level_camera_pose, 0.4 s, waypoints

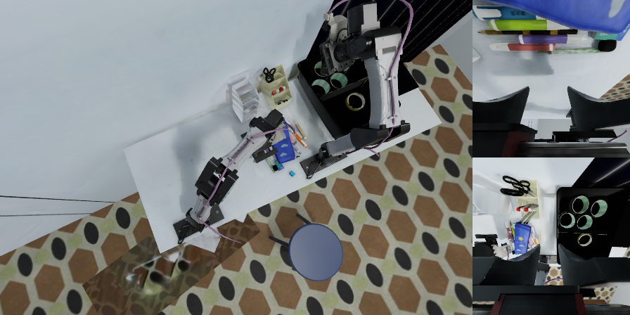R 326 716 487, -22 87 44, 89 0 45, 40. L 69 959 247, 4 100 1, 46 -1 -89, 86. Camera 1023, 1 98 22, 100 -1 0
R581679372478587544589500545040 L517740312504600501546499411086

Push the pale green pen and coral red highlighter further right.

L509725307505600503545500411087
